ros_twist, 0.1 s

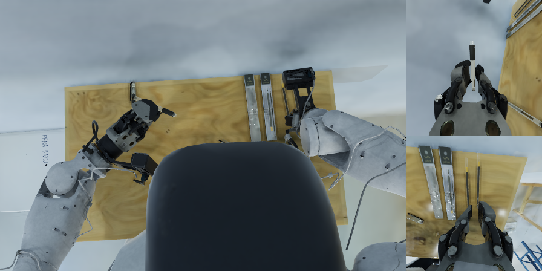R 359 -238 38, 38 4 -92, 9 -100 -1, 13. L 369 108 150, 61 -79 5, -26 -26 -93, 10. Camera 132 13 1259, 15 -1 -99, -7 -100 0

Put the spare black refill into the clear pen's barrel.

right_twist: {linear: {x: -0.003, y: 0.003, z: -0.058}, angular: {x: 0.00, y: 0.11, z: 0.01}}
right_gripper: {position: 0.012}
left_twist: {linear: {x: 0.000, y: 0.000, z: 0.000}, angular: {x: 0.00, y: 0.00, z: 0.00}}
left_gripper: {position: 0.000}
